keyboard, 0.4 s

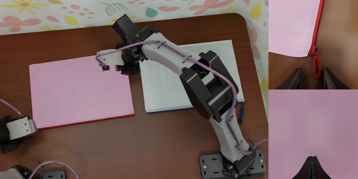R -52 997 337, -41 91 -8, -17 1 99, 0. L -350 1004 118, 45 88 17, 34 0 -94, 29. Camera 1018, 0 97 25, 100 0 0

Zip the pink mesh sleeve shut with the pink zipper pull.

L> r1 w2 i1 x3
